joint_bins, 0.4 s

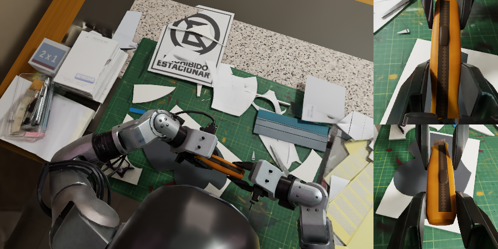R joints -28 -35 19 -6 11 11 72, 222 -29 76, -4 88 -47, 100 4 -1, 28. L joints -33 50 -29 -22 -19 35 -57, 221 29 71, 1 -79 -62, -100 -2 1, 30. Camera 98 30 718, 26 14 -96, 47 -88 0

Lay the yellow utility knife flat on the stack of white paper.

128 128 128 127 129 129 128 157 128 127 129 128 129 128 127 0
